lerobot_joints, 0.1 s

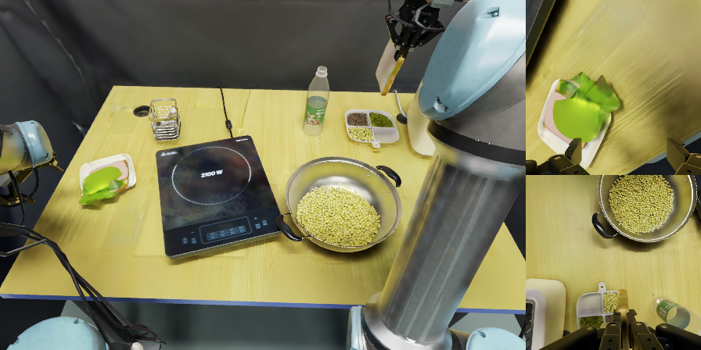R joints 77 -70 67 -85 -85 -9, 648 -288 322, -1 9 -100, 5 99 9, 8. L joints 116 -86 128 -142 -110 -27, 396 547 101, 30 -23 -93, -72 58 -38, 87. Camera -110 28 723, 67 1 -74, 2 -100 1
{"right_j1.pos": 77.5, "right_j2.pos": -69.8, "right_j3.pos": 66.6, "right_j4.pos": -85.0, "right_j5.pos": -85.2, "right_j6.pos": -9.3, "right_grip.pos": 10, "left_j1.pos": 116.3, "left_j2.pos": -85.9, "left_j3.pos": 128.1, "left_j4.pos": -142.1, "left_j5.pos": -110.0, "left_j6.pos": -26.8, "left_grip.pos": 100}

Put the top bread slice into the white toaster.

{"right_j1.pos": 69.7, "right_j2.pos": -64.4, "right_j3.pos": 61.2, "right_j4.pos": -85.9, "right_j5.pos": -88.5, "right_j6.pos": -12.7, "right_grip.pos": 0, "left_j1.pos": 116.3, "left_j2.pos": -85.9, "left_j3.pos": 128.1, "left_j4.pos": -142.1, "left_j5.pos": -110.0, "left_j6.pos": -26.8, "left_grip.pos": 100}
